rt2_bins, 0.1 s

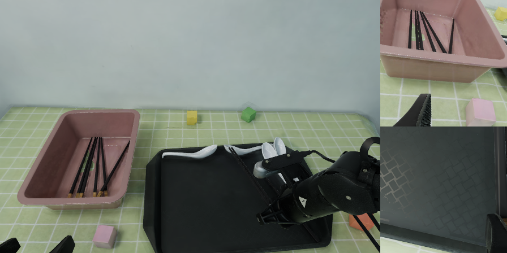R 258 -154 77, 29 11 -95, 35 -94 0, 14. L 172 266 145, 91 -17 -38, -8 -97 25, 100. Camera 27 31 538, 73 -1 -69, -1 -100 0

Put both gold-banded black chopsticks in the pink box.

0 128 132 130 128 128 128 234 128 128 128 128 128 128 0
